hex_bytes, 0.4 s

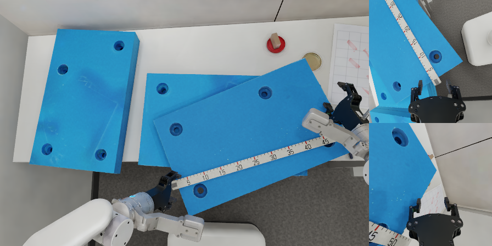R 328 705 201, -8 60 80, 29 -75 60, 61. L -107 720 -38, 36 91 22, -22 31 -93, 62. Camera 894, -11 98 19, 99 11 0

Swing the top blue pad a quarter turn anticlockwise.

7EE6C16767A76DDA3F1EF71D5C184E91B8269A7208
